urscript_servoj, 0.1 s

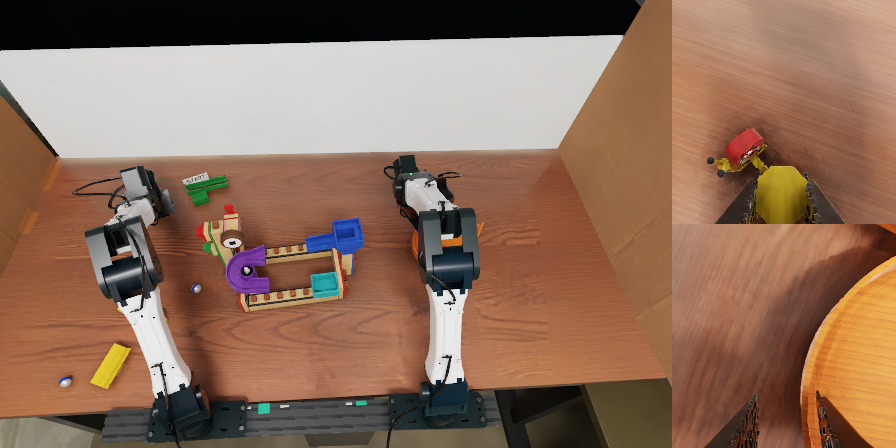R joints 4 127 96 -44 24 66, 482 -301 47, 24 -42 -88, -89 -46 -2, 30. L joints 18 135 98 -11 0 -2, 566 448 34, 63 22 -75, 33 -94 0, 22. Camera -150 -30 964, 56 -2 -83, -4 -100 0
servoj([0.0650, 2.2221, 1.6799, -0.7762, 0.4211, 1.1472]) # right
rq_move(180) # right
servoj([0.3107, 2.3642, 1.7142, -0.1921, 0.0021, -0.0309]) # left
rq_move(199) # left

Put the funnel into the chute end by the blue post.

servoj([0.0640, 2.2238, 1.6515, -0.7719, 0.4203, 1.1460]) # right
rq_move(181) # right
servoj([0.3125, 2.2150, 1.7120, -0.2791, 0.0051, -0.0316]) # left
rq_move(255) # left
